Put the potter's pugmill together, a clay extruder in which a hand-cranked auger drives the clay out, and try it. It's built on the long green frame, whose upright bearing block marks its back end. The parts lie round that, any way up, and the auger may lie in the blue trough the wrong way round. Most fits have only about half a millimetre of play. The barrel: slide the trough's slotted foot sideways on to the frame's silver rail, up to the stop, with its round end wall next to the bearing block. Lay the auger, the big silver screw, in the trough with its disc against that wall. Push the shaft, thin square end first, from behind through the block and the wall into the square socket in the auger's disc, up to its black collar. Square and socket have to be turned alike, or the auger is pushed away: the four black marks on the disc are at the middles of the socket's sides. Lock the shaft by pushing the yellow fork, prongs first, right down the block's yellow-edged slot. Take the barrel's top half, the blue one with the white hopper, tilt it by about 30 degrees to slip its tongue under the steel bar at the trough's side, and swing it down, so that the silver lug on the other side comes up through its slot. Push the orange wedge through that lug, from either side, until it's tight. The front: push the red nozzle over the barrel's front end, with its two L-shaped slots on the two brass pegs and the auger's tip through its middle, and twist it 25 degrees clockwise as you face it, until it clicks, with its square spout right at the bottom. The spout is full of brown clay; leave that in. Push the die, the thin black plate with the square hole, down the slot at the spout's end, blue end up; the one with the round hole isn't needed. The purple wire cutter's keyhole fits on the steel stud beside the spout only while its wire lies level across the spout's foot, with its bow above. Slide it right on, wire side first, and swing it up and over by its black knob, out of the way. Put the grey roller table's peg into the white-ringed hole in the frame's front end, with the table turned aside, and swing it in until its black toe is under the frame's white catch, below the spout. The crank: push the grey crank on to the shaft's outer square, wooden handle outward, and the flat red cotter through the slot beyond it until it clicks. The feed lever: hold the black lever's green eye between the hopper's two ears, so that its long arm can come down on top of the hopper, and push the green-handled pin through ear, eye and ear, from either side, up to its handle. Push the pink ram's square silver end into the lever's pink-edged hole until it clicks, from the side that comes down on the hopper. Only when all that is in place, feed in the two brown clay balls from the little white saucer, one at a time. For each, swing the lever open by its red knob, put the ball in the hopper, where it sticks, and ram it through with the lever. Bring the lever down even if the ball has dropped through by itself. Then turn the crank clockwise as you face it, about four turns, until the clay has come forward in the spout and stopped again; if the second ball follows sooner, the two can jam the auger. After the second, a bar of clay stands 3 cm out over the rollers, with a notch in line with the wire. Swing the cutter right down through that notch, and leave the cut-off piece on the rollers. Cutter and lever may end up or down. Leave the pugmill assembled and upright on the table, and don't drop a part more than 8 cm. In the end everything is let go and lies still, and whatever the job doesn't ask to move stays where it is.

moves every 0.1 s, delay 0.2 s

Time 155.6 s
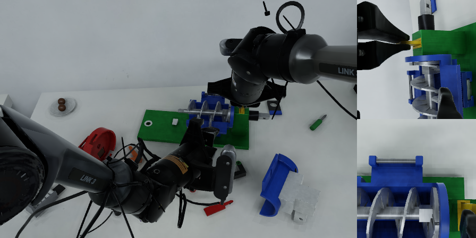C546 R528611370508587548599500485003 L512616351552536578490593464035

R500502500
hold
hold
R500502499
hold
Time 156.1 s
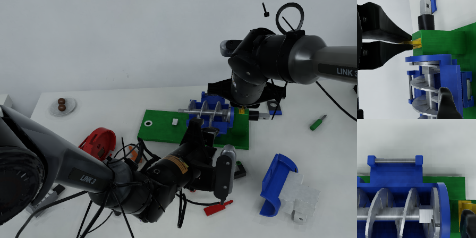C546 R528611370507588548599500484003 L512616351552536578490593464035

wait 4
R500501500
R500500500
R500500500500500500514
R500500500500500500513
R500499500500500500509
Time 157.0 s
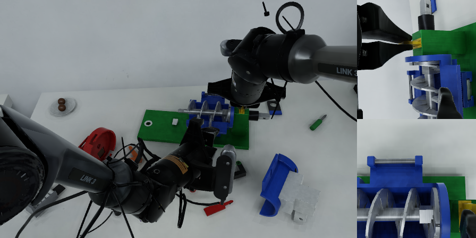C546 R528611370507588547599500484004 L512616351552536578490593464035

R499495500
R500493501
R500493501
R499489498
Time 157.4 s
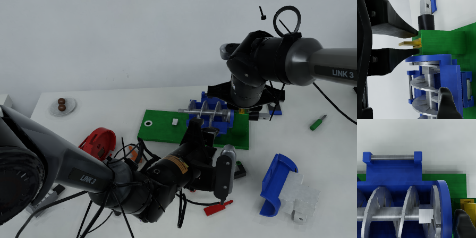C546 R528613370508588546599500483014 L512616351552536578490593464035

R499484495
R498479490
R498476487
R498483489
R498491492
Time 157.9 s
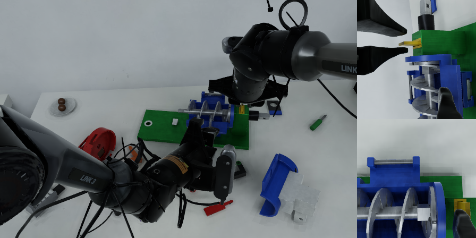C546 R528608369508588547598501483014 L512616351552536578490593464035

R498497496
R498499497
R498500498
hold
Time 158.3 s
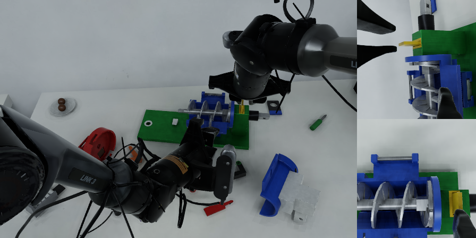C546 R528605367508588547598501483014 L512616351552536578490593464035

hold
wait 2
R498492491498496499500
R495484482495491498500
R503475464489481496500
